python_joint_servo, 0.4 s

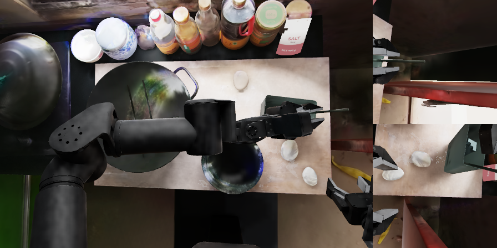R joints 71 -31 -30 -155 -57 55 -21, 162 -311 143, 46 4 -88, 9 -100 0, 68. L joints -57 21 -95 -103 50 16 8, 337 -217 205, 20 -89 -40, -98 -18 -11, 20. Camera 280 12 871, 5 14 -99, 1 -99 -14
right.servo_j([1.240, -0.546, -0.530, -2.699, -1.000, 0.959, -0.360])
right.gripper.move(0.068)
left.servo_j([-0.988, 0.363, -1.666, -1.794, 0.874, 0.279, 0.138])
left.gripper.move(0.020)

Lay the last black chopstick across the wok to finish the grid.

left.servo_j([-0.973, 0.291, -1.661, -1.704, 0.860, 0.270, 0.121])
